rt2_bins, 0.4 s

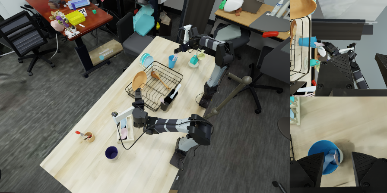R 387 -452 154, 66 -2 -75, -27 -94 -21, 47. L 376 155 292, 56 -83 -1, 1 0 100, 47. Camera 63 583 1060, 29 -46 -84, -85 -53 0

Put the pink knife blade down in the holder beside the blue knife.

0 128 128 128 128 128 127 135 125 126 128 128 128 127 124
